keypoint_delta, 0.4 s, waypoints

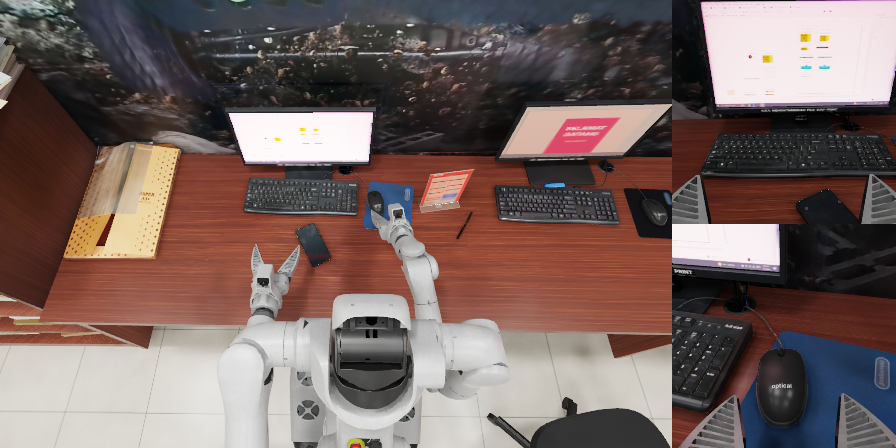R 150 1222 696, -15 60 79, 98 0 19, 76. L -205 1084 489, 3 36 93, 100 1 -3, 119. Camera 1302, -2 88 47, 100 2 0

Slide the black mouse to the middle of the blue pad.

R484533552494503496502503500
